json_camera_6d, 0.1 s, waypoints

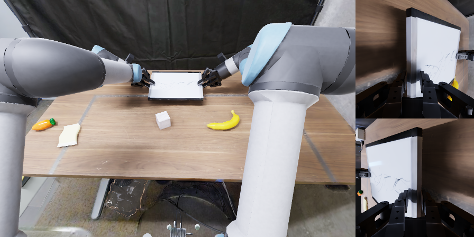R 129 -182 909, -75 39 54, 67 44 60, 22. L -146 -183 914, 78 38 51, 63 -45 -63, 22. Camera 616, -1 -68 -73
{"right": {"position": [0.129, -0.182, 0.909], "rotation": [0.009, -0.810, 0.587, 0.665, 0.443, 0.601], "gripper": 0.022}, "left": {"position": [-0.146, -0.183, 0.914], "rotation": [0.012, -0.811, 0.585, 0.630, -0.448, -0.634], "gripper": 0.022}}

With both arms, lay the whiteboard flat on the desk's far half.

{"right": {"position": [0.132, -0.153, 0.941], "rotation": [0.019, -0.857, 0.515, 0.665, 0.396, 0.634], "gripper": 0.000}, "left": {"position": [-0.143, -0.155, 0.946], "rotation": [0.013, -0.863, 0.506, 0.630, -0.386, -0.674], "gripper": 0.000}}
